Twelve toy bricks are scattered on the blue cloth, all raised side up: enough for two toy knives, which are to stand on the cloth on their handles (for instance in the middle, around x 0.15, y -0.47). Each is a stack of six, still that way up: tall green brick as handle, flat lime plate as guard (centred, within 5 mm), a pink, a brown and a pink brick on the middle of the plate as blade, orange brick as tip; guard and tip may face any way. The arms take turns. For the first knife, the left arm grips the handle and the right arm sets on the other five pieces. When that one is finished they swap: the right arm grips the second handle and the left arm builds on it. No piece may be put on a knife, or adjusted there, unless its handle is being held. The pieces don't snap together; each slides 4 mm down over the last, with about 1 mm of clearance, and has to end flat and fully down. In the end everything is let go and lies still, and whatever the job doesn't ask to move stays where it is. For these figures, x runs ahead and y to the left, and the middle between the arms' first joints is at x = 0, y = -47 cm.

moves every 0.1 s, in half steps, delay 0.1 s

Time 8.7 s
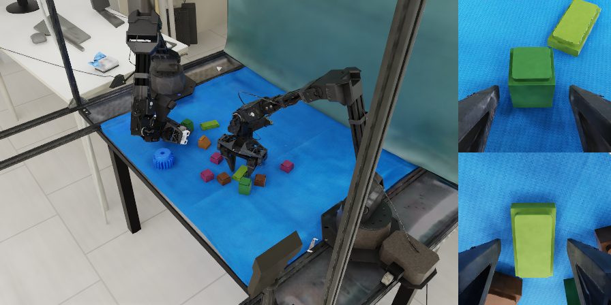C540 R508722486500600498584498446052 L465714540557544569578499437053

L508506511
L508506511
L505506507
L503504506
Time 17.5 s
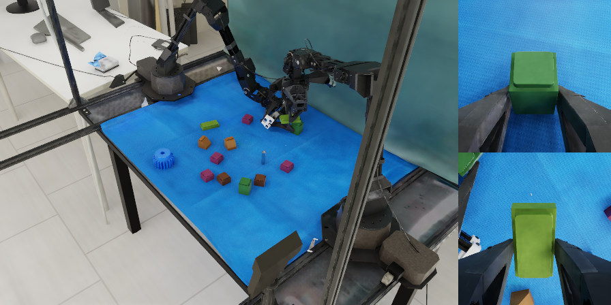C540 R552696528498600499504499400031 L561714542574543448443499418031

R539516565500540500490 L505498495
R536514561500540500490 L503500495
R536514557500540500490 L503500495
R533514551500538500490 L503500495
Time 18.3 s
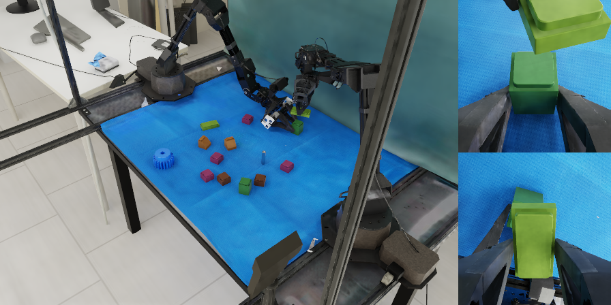C540 R563701544498600499461498408031 L561714542574543448443499418031

R513512528500524500490 L505498495
R510512523500524500490 L503500495
R507514519500524500490 L505498495
R503514520502524500490 L505498495
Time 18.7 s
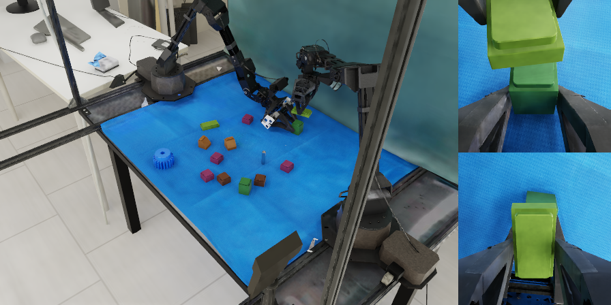C540 R565703547498600499448498415031 L561714542574543448443499418031

R503510518502518500490 L505498495
R500510514502510500490 L505498495
R498514511 L505498495
R496512511502504500490 L505498495
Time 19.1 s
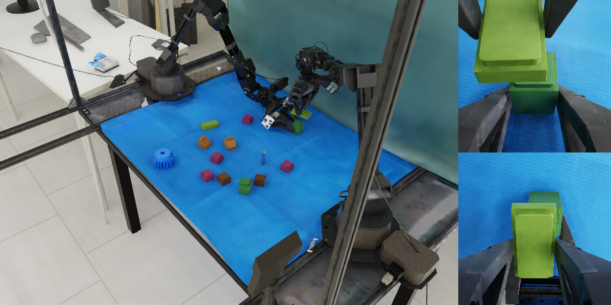C540 R565705548498600500441498419031 L561715542574543448443499418031

R497510509 L505498495
R499506506 L505498495
R501504504 L505498495
R501504504 L505498495
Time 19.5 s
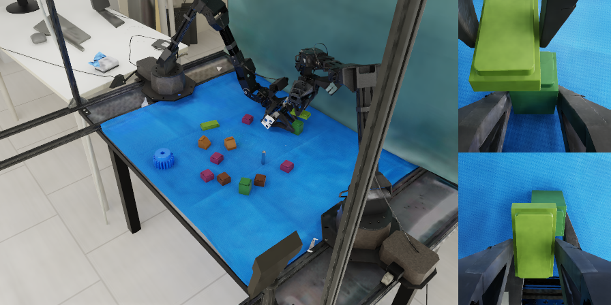C540 R565706548498600500440499420031 L561715542574543448443499418031

R501504504 L505498495
R499504504 L505498495
R499500506 L503500495
R499498504 L505498495
L505498495
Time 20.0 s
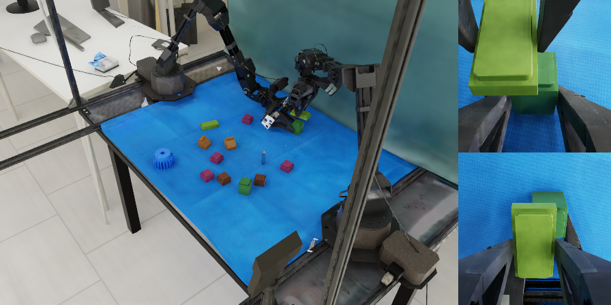C540 R565706549498600500440499420031 L561715542574543448443499418031

L505498495
L505498495
R496504501 L505498495
R494508501 L505498495
R494506499 L505498495
R494504499 L505498495
R496502499 L505498495
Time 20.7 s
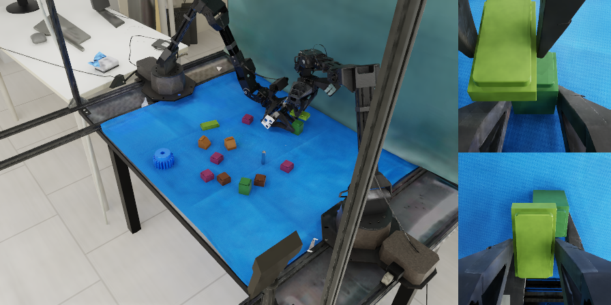C540 R565707549498600500440499420031 L561715542574543448443499418031

R498502498 L505498495
R498502498 L505498495
L505498495
L505498495
L505498495
L505498495
L505498495
R499506496 L505498495
R499510492 L505498495
R498512490 L505498495
R498508486 L505498495
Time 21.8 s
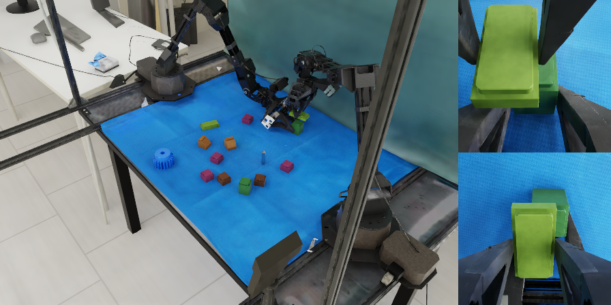C540 R564708549498600501440499420031 L561715542574543448443499418031

R497504484 L505498495
R495502481498502500490 L505498495
R491496481 L505498495
R492494485 L505498495
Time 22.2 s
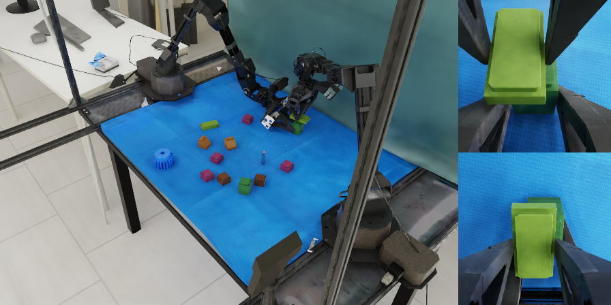C540 R565710547499600499439499421031 L561715542574543448443499418031

R490492489 L505498495
R492490491 L503498495
R493490493 L505498495
R493488493 L505498495
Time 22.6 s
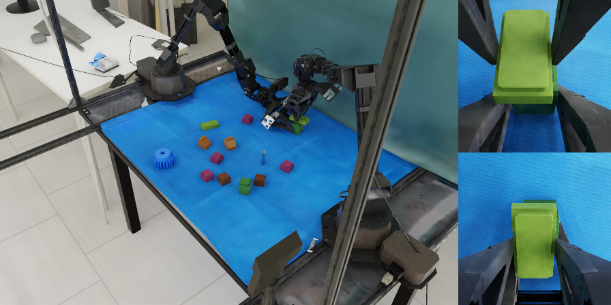C540 R565710547499600499439499421031 L561715542574543448443499418031

R493488495 L505498495
R497492494 L505498495
R504494497 L505498495
R504496501 L503498495
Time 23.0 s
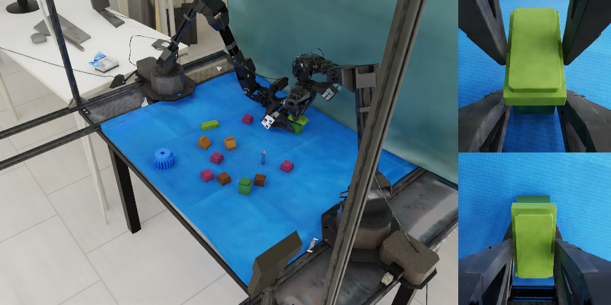C540 R563709546498600500440499420031 L561715542574543448443499418031

R504498501 L505498495
L505498495
L505498495
L505498495
R502502502 L505498495
R504504501 L505498495
R504506501 L505498495
R504508501 L503498495
R504510501 L505498495
R504512499 L505498495
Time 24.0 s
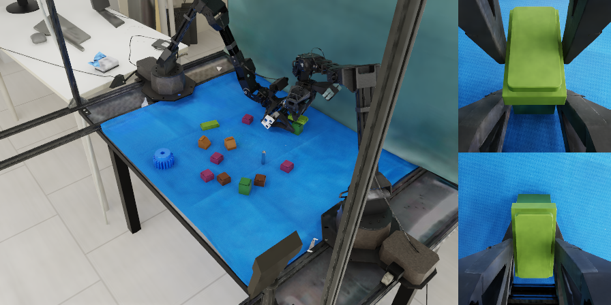C540 R563709546498600500440499420031 L561715542574543448443499418031

R504512499 L505498495
R504514499 L505498495
R506516499 L505498495
R506518497 L503498495
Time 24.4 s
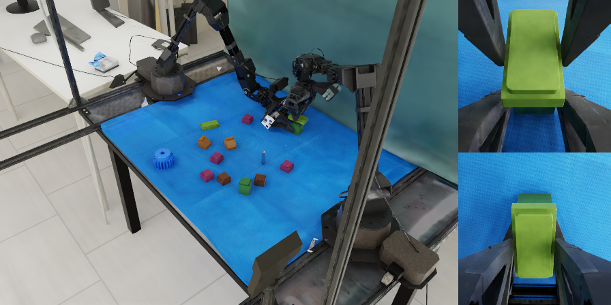C540 R563709546498600501440499420031 L561715542574543448443499418031

R506518497 L505498495
R504518497 L505498495
R506518497 L505498495
R504518497 L505498495
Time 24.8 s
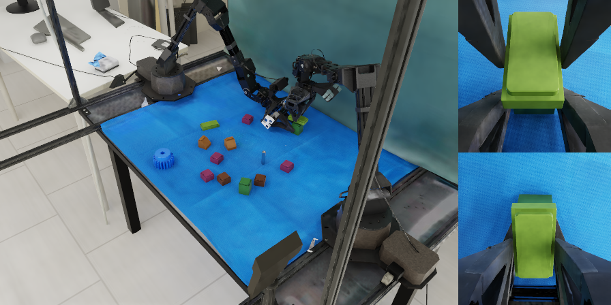C540 R563710546498600501440500420031 L561715542574543448443499418031

R504516497 L503498495
R506516497 L503498495
R506516497 L505498495
R504516497 L505498495
R504514497 L503498495
R504510497 L505498495
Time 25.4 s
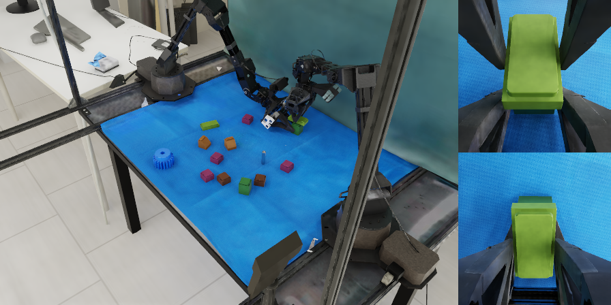C540 R563711546498600501439499420031 L561715542574543448443499418031

R502506500 L505498495
L505498495
L505498495
L505498495
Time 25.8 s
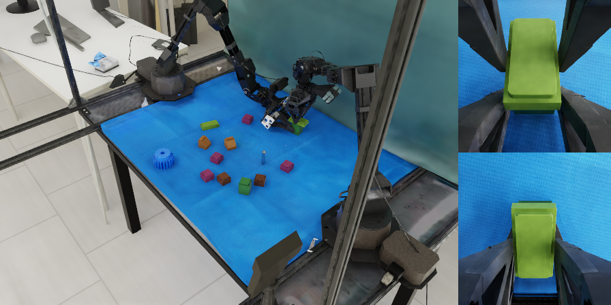C540 R564712546498600500439499421031 L561715542574543448443499418031

L505498495
L505498495
R498502500 L505498495
R496502501 L505498495
R496506499 L505498495
R496508499498502500490 L505498495
R496508499 L505498495
R496506499 L503498495
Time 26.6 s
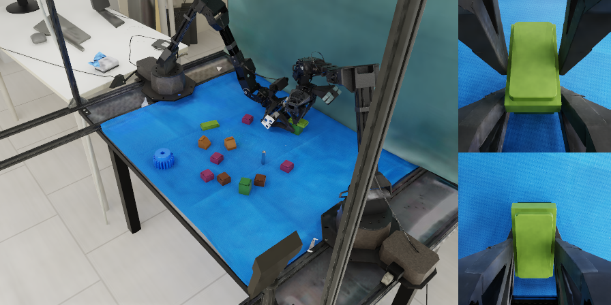C540 R564713546498600499439498421031 L561715542574543448443499418031

L503498495
R496502501 L503498495
L503498495
R496502499 L503498495
L503498495
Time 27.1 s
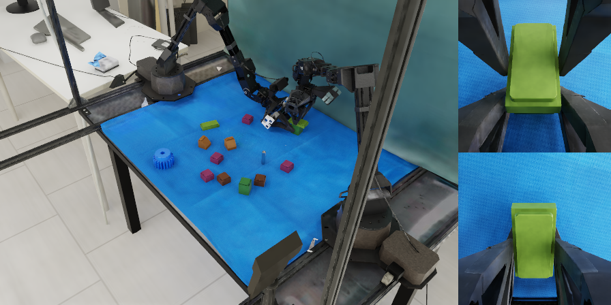C540 R564713546498600499439498421031 L561715542574543448443499418031

L503498495
R498500500500498500517 L503498495
R498498502500500500517 L503498495
R498494502502500500523 L503498495
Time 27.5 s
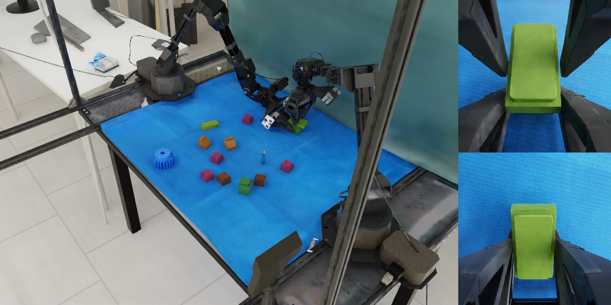C540 R564714545498600498439498421040 L561715542574543448443499418031

R499488504502500500512 L503498495
R499470504502498500506 L503498495
R499452506 L503498495
R499438504 L503498495
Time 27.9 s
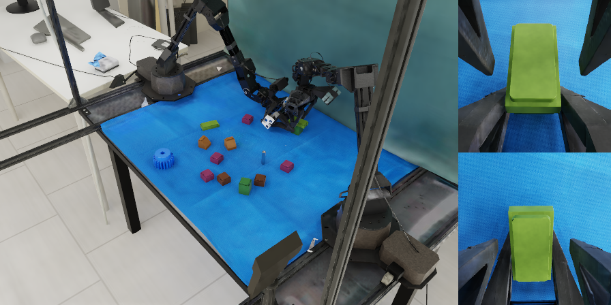C540 R564713545499600496438496421057 L561715542574543448443499418031

R496424503506500501500 L503498495
R488422478508500501500 L503498495
R480428453508500501500 L503498495
R480450453506498501500 L503498495
